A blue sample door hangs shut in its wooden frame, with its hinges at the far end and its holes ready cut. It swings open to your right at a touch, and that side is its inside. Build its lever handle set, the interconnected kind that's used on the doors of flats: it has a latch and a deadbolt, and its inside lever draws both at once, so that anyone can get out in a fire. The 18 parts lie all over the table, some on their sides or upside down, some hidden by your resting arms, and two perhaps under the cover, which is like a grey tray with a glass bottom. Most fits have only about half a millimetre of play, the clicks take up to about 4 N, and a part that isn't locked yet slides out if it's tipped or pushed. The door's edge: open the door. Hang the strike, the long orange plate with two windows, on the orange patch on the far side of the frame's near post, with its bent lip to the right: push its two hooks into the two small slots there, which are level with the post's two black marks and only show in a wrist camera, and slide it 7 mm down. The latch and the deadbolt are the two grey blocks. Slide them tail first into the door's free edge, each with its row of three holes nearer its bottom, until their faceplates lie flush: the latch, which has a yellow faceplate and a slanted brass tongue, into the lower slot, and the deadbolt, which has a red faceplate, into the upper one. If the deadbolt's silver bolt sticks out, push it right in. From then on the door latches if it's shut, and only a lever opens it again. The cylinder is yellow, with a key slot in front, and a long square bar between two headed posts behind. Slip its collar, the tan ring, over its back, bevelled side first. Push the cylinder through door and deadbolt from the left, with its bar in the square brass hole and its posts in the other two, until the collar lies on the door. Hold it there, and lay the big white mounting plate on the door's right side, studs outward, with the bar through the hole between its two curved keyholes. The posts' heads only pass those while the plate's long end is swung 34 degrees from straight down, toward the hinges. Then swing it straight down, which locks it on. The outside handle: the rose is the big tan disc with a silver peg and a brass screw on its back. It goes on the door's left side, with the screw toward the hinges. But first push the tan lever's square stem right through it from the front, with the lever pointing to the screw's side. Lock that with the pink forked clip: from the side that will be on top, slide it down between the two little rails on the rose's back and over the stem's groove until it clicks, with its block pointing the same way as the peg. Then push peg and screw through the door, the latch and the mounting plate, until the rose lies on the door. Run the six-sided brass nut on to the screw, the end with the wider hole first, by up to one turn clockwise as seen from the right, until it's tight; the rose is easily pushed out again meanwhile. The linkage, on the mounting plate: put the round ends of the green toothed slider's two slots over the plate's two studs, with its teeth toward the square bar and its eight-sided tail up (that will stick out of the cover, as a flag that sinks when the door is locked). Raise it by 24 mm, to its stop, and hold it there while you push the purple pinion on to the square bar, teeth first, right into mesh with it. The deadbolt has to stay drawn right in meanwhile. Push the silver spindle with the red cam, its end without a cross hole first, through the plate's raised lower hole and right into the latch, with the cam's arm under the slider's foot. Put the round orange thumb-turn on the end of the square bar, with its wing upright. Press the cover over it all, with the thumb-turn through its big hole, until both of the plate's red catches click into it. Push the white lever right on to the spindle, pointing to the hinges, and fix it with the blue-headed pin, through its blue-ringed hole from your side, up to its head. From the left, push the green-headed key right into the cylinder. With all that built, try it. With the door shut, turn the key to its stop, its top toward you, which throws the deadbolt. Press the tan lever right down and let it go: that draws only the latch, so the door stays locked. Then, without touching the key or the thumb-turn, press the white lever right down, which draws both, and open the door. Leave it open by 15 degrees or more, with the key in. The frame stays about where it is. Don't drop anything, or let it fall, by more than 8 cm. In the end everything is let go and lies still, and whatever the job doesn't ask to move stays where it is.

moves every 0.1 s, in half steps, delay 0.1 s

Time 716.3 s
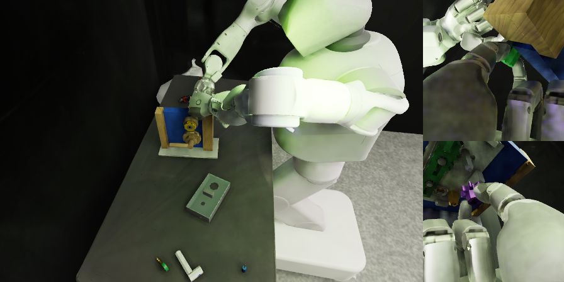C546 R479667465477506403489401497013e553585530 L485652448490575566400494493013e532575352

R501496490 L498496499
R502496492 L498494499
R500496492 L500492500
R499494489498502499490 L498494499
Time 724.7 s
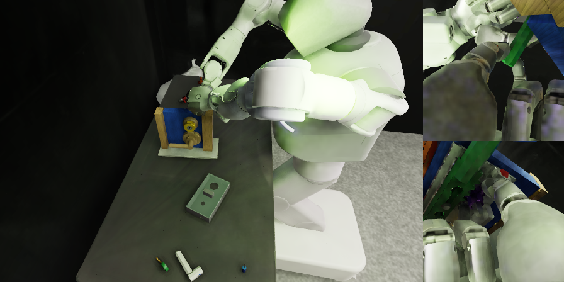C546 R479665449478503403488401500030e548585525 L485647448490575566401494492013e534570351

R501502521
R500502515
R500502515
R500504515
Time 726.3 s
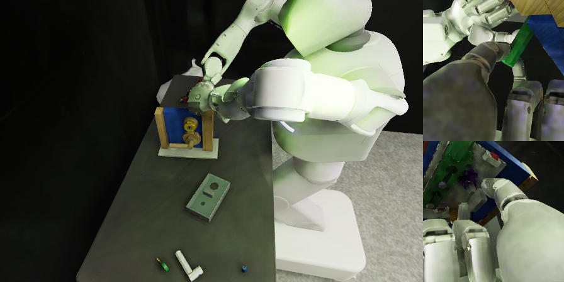C546 R479665457478503403488401500030e551585528 L485647448490575566401494492013e534570351

R501504511
R501502511
R500502508
R499502504
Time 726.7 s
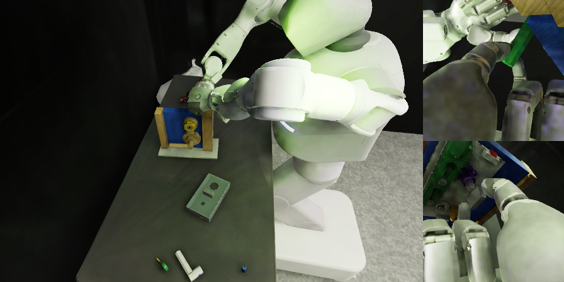C546 R480665458478503403488401500030e551585529 L485647448490575566401494492013e534570351

R499504504
R499504504
R501504502
hold
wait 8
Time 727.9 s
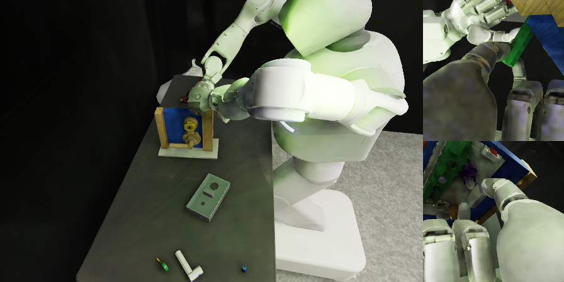C546 R480665459478504403488401499030e551585529 L485647448490575566401494492013e534570351

hold
L500500500498500501520
L500498500498500501520
L502490492500500500515
L502482484
L501480480
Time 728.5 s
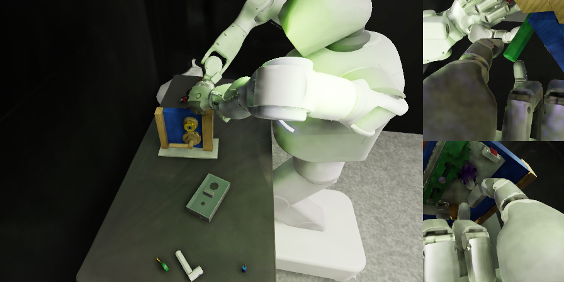C546 R480665459478504403488401499030e551585529 L485645447490575565401493493028e535569351

L501480480
L501480480
L501480482
L501488490
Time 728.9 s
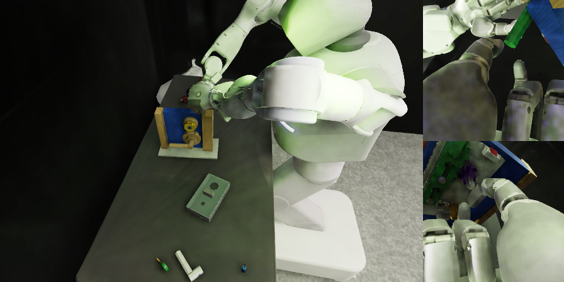C546 R480665459478504403488401499030e551585529 L486641443490575565401493492028e537567346

L499496496
hold
hold
R499500510502500501500 L501494490500500500530
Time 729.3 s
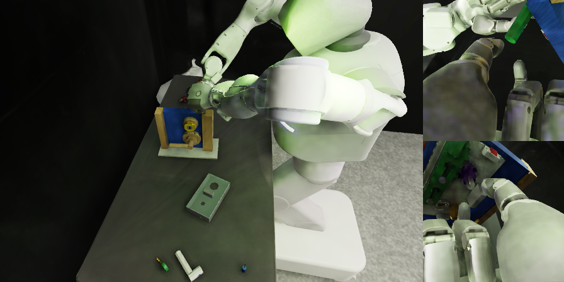C546 R480665459478504403488401499030e551585529 L486640442490575565401493492028e538566345

R500502523 L503486480498500499530
R501502527504500501500 L502484478498500499515
R501500521 L500488484
R498502516503498503500 L503502482496502501500
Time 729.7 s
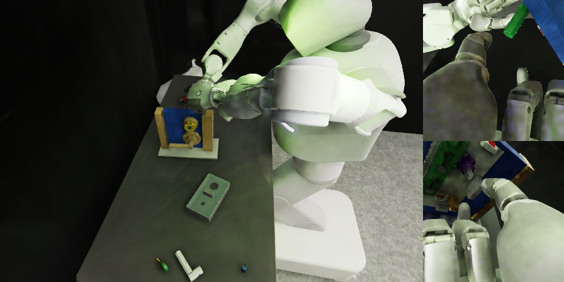C546 R480666463477506403488401497030e553585530 L486637439490576565400494493056e541564342

R498504514507496504500 L504512478493504502500
R498506514507496504500 L502516478491506502500
R496506515507498504500 L504516478491506502500
R498506516508498502500 L504516476491504502500
